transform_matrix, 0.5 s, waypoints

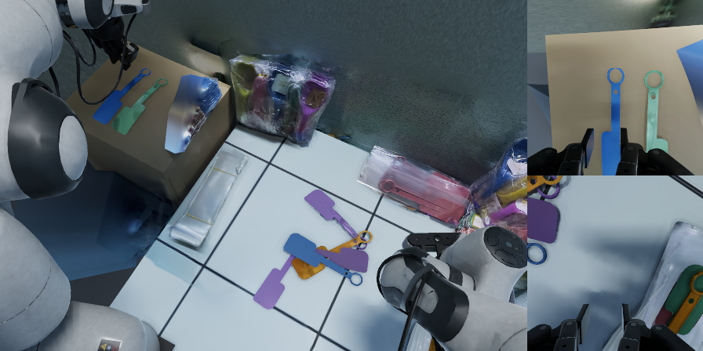R 379 -273 65, -3 3 -100, 47 -88 -4, 38. L 559 588 250, 5 13 -99, -8 -99 -14, 32. Camera 84 -38 954, 43 20 -88, 43 -90 0
right matrix: 0.885 0.465 -0.034 0.379 0.466 -0.884 0.033 -0.273 -0.014 -0.045 -0.999 0.065; gripper: 0.038
left matrix: 0.995 -0.081 0.050 0.559 -0.087 -0.987 0.133 0.588 0.039 -0.136 -0.990 0.250; gripper: 0.032

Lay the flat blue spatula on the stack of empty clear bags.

right matrix: 0.401 0.916 -0.009 0.384 0.916 -0.401 0.003 -0.146 0.000 -0.009 -1.000 0.051
left matrix: 0.996 -0.080 0.050 0.559 -0.086 -0.987 0.132 0.588 0.039 -0.136 -0.990 0.250
